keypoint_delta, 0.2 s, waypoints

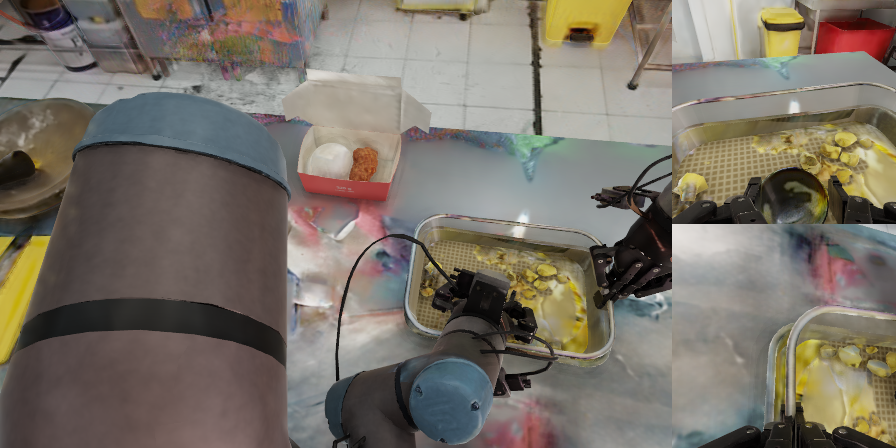R 328 702 304, -32 92 -22, -94 -27 21, 4. L 172 713 326, 36 64 68, 90 -3 -44, 57. Camera 769, -8 83 55, 100 9 0

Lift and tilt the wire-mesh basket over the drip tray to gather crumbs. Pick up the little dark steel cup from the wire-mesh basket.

R500489500496499501504501499 L500474503460510512530512473
